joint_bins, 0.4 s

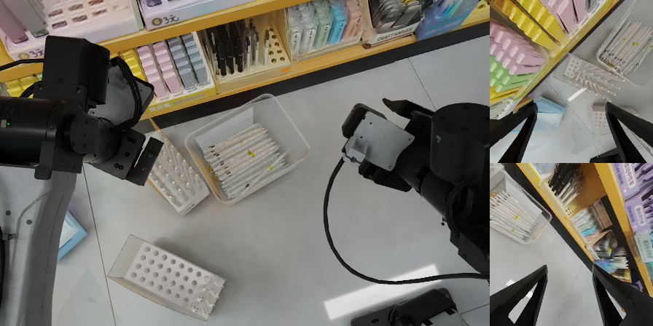R joints 6 57 63 -44 5 -51, 306 -256 280, 79 0 -61, 50 -58 64, 66. L joints -23 117 130 -86 -5 20, 408 119 242, 31 -4 -95, -64 -75 -18, 98. Camera 150 -3 792, 30 -10 -95, -30 -95 0

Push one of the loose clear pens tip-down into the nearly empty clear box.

143 113 102 158 138 98 169 110 148 144 129 122 136 255
